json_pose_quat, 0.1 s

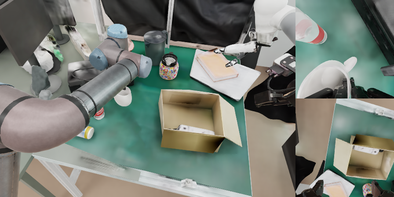R 375 -357 433, 49 1 -87, -1 100 0, 87. L 708 119 151, 0 1 -100, 96 -27 0, 7. Camera 0 -1 892, 65 0 -76, 0 -100 0
{"right": {"position": [0.375, -0.357, 0.433], "rotation": [0.253, -0.005, 0.967, 0.003], "gripper": 0.087}, "left": {"position": [0.708, 0.119, 0.151], "rotation": [0.003, -0.796, -0.605, 0.000], "gripper": 0.007}}

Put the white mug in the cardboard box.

{"left": {"position": [0.705, 0.079, 0.168], "rotation": [0.000, -0.879, -0.477, 0.002], "gripper": 0.000}}
